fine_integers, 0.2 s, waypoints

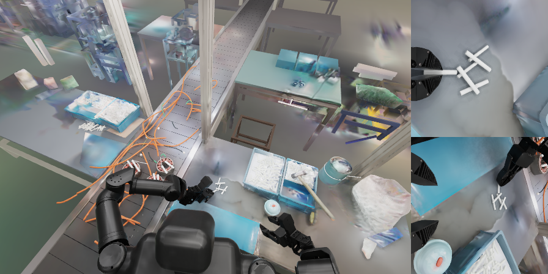R 225 -337 155, 54 45 -71, 64 -77 0, 51. L 416 -64 13, 40 -50 -77, -78 -63 0, 6. Camera -53 -64 1149, 62 4 -78, 7 -100 0
22493,-33650,15530,-25206,-9186,-10464,5131,41628,-6417,1349,24370,-11677,8863,598

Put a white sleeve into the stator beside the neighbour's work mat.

22486,-33650,15535,-25209,-9181,-10465,5220,41681,-6406,1482,24351,-11677,8914,0
